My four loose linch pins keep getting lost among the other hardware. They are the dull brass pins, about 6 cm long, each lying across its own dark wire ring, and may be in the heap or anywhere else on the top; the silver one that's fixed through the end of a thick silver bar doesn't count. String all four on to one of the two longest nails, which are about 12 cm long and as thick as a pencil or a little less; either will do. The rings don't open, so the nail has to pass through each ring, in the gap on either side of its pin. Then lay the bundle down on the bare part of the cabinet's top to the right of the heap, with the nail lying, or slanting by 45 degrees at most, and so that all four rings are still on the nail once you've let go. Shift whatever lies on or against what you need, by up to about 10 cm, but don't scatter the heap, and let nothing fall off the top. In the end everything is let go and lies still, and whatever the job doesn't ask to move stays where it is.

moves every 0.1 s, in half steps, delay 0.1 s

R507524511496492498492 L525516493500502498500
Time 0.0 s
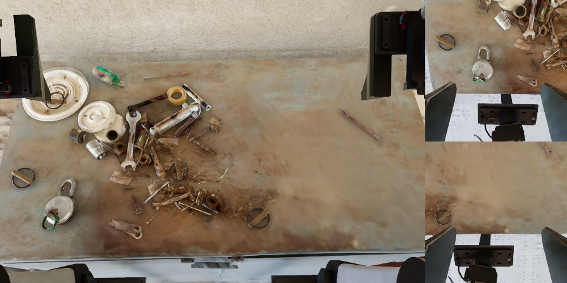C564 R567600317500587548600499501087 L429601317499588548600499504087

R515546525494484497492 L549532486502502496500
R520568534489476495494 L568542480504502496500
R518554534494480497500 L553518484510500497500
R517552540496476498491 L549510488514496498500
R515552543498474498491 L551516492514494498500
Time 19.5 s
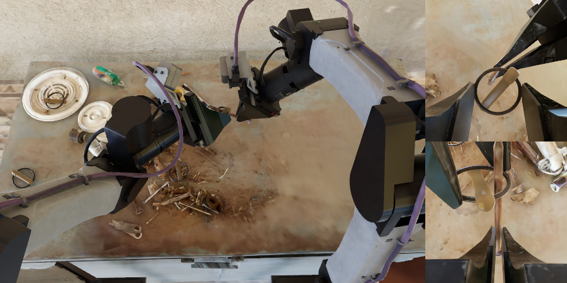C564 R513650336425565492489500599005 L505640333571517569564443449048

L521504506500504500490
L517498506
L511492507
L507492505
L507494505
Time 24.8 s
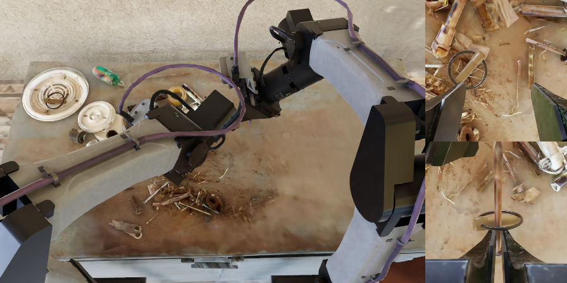C564 R513650335425566491489500599005 L485663319473585544560479577067

L457524473482488522500
L457522473484488522500
L455522473484490522500
L453522473482490522500
L455516475484492522500
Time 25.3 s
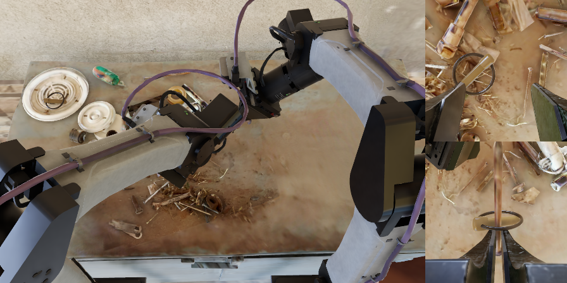C564 R513650335425566491489500599005 L484668319468586539556484582067

L457510475486492520500
L459504472486494520500
L458504470486496518500
L458504470486498520500
L458506470486498520500
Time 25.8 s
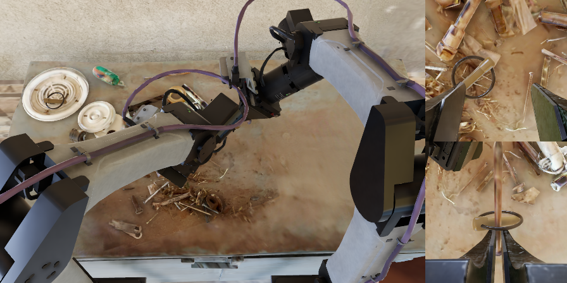C564 R513650335425566491489500599005 L484669319466587537554485583067

L461504472488498517500
L465504476490498515500
L474502481493498513500
L482502484495500509500
L489502489496500504500
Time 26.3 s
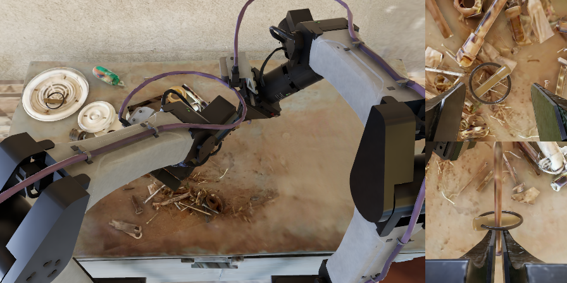C564 R513650335425566491489500599005 L480669317460586533553492584067

L495502492
L497502494
L498502496
L500502498
L500502498
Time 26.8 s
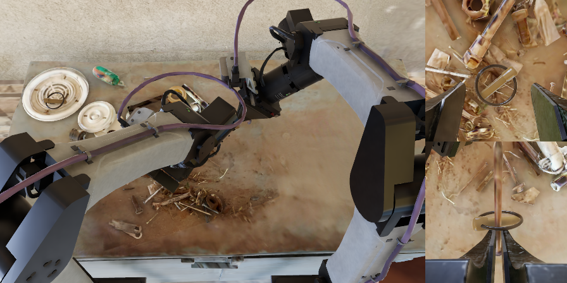C564 R513650335425566492489500599005 L479669316459585532553494584067

hold
hold
hold
hold
L502498502
L509506505500502498488
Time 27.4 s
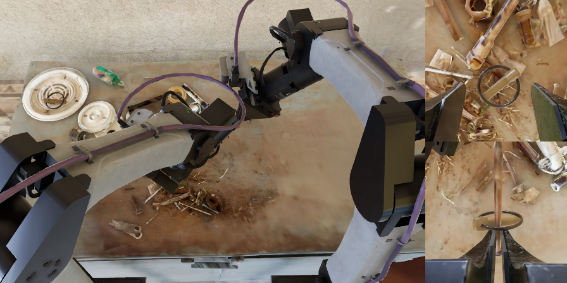C564 R513650335425566492489500599005 L479670315459585531553495584067

L515514506502502498489
L515514506502502498493
L513520505500502500500
L508524503496502502500
L506528501494502505500
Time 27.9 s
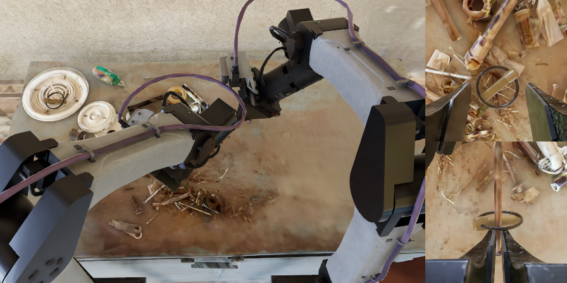C564 R513650335425566492489500599005 L479670316458585531553495584056

L504528500494502505500
L506524501
L506518501498502502500
L506516503
L506514503
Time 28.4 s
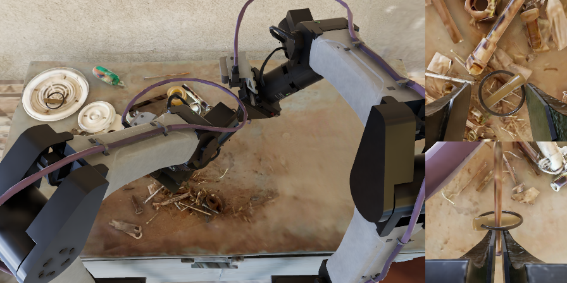C564 R513650335425566492489500599005 L478674315456585529553499585056

L508510503
L508508503
L508508503
L506506503
L506504503
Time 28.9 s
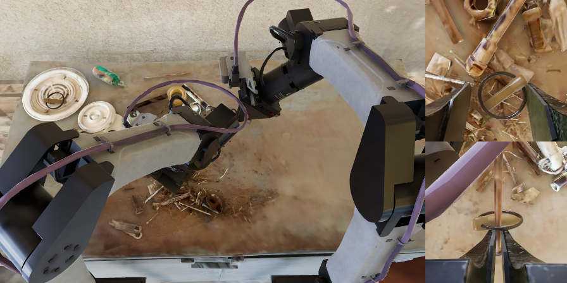C564 R513650335425566492489500599005 L478675315455585528554500584056

L506502503
L506502503
L506502503
L506502503
L506502503
L506502503
L506502503
L504502502
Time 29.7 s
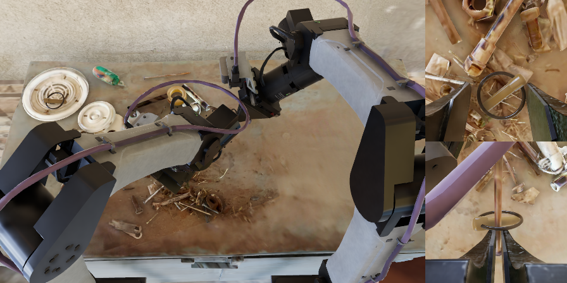C564 R513650335425566492489500599005 L478675315455584529554500584056

L504502500
L504502500
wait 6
L502502500500500498474
L502502500500500498474
L502502498498498498483
